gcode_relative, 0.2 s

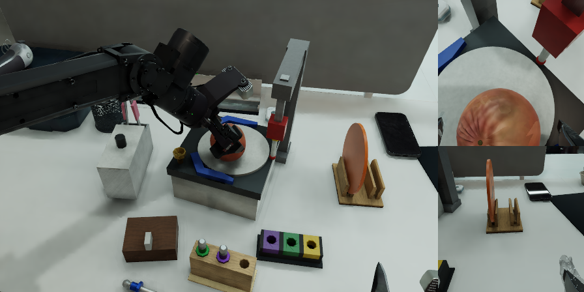R 244 -299 132, 99 4 -15, 4 -100 -1, 88. L 453 12 168, 40 -51 -76, -78 -62 0, 87. Camera -26 -71 606, 70 15 -70, 20 -98 0

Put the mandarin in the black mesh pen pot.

T2 G91 G1 X0.2 Y-0.4 Z0.1
